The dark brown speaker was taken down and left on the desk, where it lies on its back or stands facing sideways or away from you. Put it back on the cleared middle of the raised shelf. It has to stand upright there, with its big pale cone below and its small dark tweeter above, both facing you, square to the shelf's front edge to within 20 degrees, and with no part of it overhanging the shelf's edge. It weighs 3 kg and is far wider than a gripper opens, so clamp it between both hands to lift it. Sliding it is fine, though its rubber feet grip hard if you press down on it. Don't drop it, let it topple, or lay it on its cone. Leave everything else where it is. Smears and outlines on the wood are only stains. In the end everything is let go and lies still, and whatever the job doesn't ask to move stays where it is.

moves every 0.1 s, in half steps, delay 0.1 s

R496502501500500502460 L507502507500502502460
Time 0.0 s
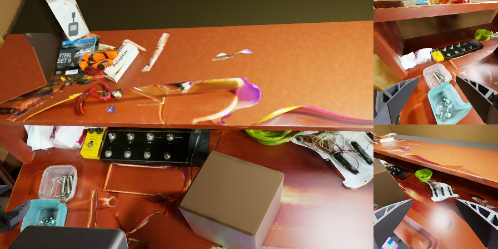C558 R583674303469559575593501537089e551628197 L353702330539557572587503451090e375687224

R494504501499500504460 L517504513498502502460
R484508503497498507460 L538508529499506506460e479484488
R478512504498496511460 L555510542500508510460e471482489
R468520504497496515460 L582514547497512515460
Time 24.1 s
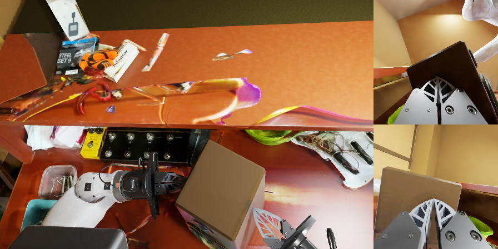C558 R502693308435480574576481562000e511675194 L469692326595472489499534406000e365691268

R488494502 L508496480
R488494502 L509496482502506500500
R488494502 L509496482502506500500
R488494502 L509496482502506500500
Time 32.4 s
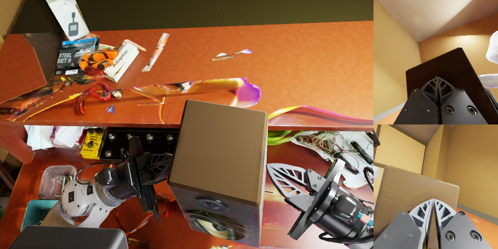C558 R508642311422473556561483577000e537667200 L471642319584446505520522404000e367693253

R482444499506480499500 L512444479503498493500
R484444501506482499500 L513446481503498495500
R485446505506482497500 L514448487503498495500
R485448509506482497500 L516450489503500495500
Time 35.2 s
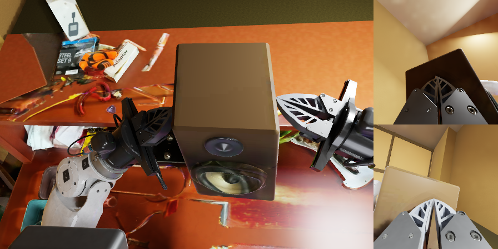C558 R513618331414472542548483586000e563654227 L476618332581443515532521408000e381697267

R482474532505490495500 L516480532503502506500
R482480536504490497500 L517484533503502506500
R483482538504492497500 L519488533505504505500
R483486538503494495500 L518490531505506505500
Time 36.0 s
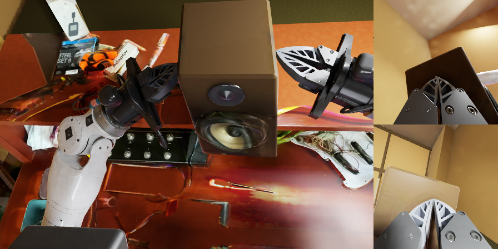C558 R515616350414473543548481586000e571633243 L478617352584449518533523408000e386694283

R479486539503494493500 L520486529505504505500
R477488539505492493500 L520484529505506505500
R477486537505492493500 L520482529505506507500
R475484539505492493500 L521482526505504507500
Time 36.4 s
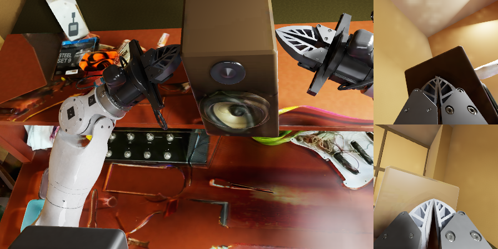C558 R517616362414475544549481585000e570619255 L480617363587454518532525409000e388690293

R475482537505492495500 L521482525507504505500
R473480540507494495500 L521488525507506507500
R473482540507494495500 L523492526505506507500
R473488540507494495500 L525496524506504509500e519476535
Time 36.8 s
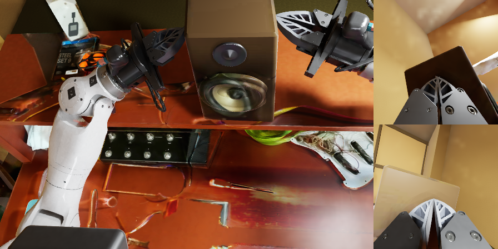C558 R518618371414478546550480584000e567613264 L480618372589458518531527409000e389686299

R473492538507494495500 L525502522506504509500
R471494530506494497500 L523502512506506509500
R468492522507494497500 L522502506505504507500
R467488510507494497500 L521498494507506505500
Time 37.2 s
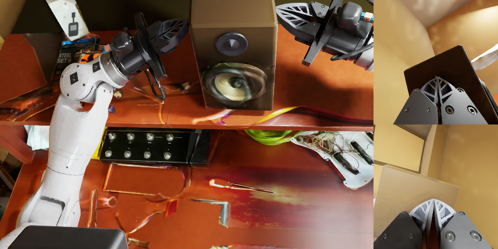C558 R519623380414481548551479583000e564612273 L481621381591464519530529409000e390682304

R468482504508492499500 L518498488505506505500
R469478500508492500500 L519494482505506505500
R469478498506492501500 L519492480505506503500
R500500500500500500500 L500500500500500500500
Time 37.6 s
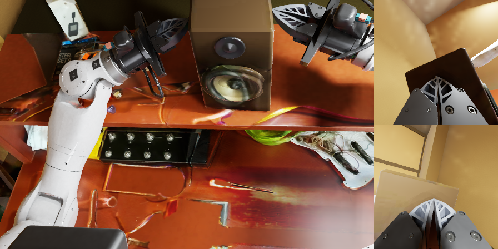C558 R518625382414483548551477583000e563612275 L481624383592467520530531410000e389681306

R500500500 L500500500
R500498498 L500500498
R500496500 L500498498
R500496500 L497498496
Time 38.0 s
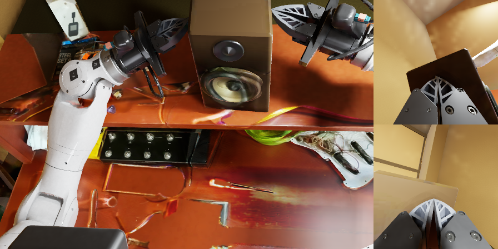C558 R518626382414483548551478583000e563612275 L481624383592467520530530410000e389681306

R500496500
hold
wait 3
R507500503 L496500501501500504500
R513502506 L491502504501498506500
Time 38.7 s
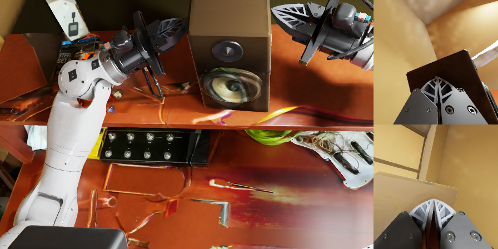C558 R518625382414483548551477583000e563612275 L480624383592467519530531410000e388681305

R533502502500504500500 L470502504499496506500
R546502495500506500500 L454502503497494505500
R560500472500508500500 L436504486496494503500
R566496451500508498500 L429506467
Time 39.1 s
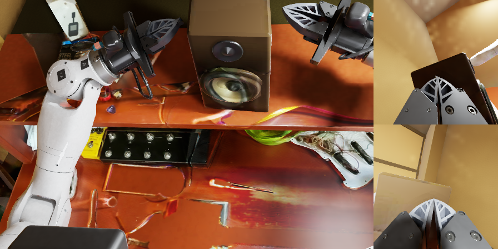C558 R525625381415483550553477582000e564614274 L474623382593470521531531410000e384681304

R557498444 L437508459
R543500449 L450510461500500502500
R524504465501500504500 L466510472
R516502479 L477508484e494510481
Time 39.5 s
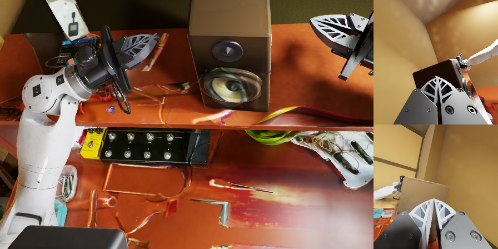C558 R535625371416483552555477580000e568616263 L464623374593470521530531410000e377684297

R506502489 L489506494e502508489
R501502496 L496504501
L499504504
L499502504
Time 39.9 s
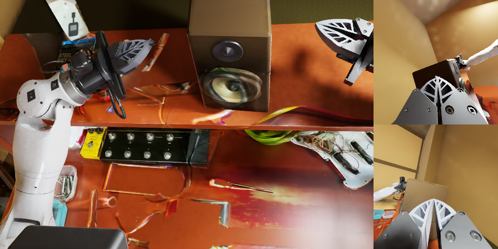C558 R536625369417482552555477580000e569618261 L462624372593470521530531410000e376686295

L497502505
L497502505
L499502504
L498502502
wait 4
R500500500500502500540 L500500500500500500540
R502500500500502500540 L500500500500500500540
R502498500500500500540 L500500500500500500540
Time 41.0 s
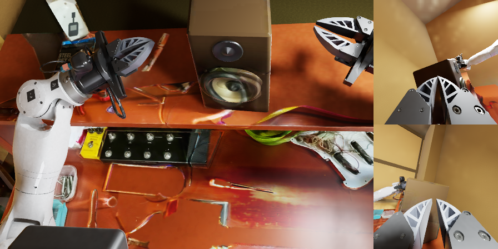C558 R536625369417482553556477580030e569618261 L461624372593471522531531410030e376686295

R500500500500500500540 L500500500500500500540
R500500502500500500540 L500500500500500500540
R500502500500500500532 L500500500500500500532
R500500500500500500516 L500500500500500500516
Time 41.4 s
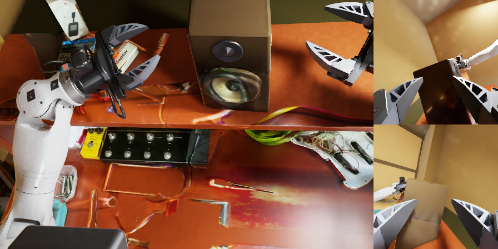C558 R536625369417482553556478580085e569618261 L461624372593471522531531410084e376686295

R500500500500500500505 L500500500500500500505
hold
hold
hold
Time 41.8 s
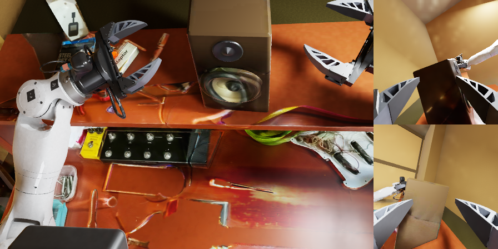C558 R536625369417482553555477580089e569618261 L461624372593471522531531410089e376686295

hold
hold
hold
hold
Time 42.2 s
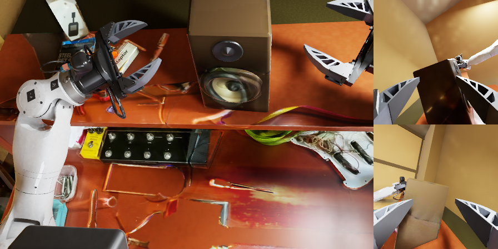C558 R536625369417482553555477580089e569618261 L461624372593471522531531410089e376686295

hold
hold
hold
hold
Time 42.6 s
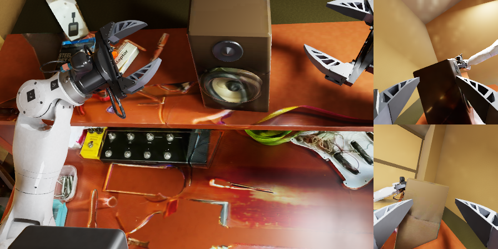C558 R536625369417482553555477580089e569618261 L461624372593471522531531410089e376686295

hold
hold
hold
hold
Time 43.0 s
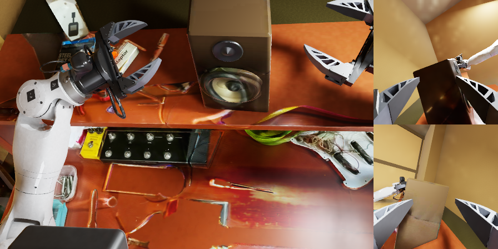C558 R536625369417482553555477580089e569618261 L461624372593471522531531410089e376686295

done
